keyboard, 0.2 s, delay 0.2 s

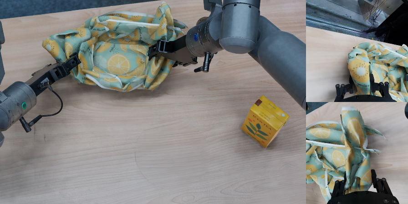R 25 875 479, -43 87 24, 89 45 -4, 44. L -177 879 474, 44 48 76, 79 -61 -7, 32. Camera 941, 0 92 40, 100 0 0

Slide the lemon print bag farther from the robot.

R> d2 f1 w1 z26 L> a1 z27
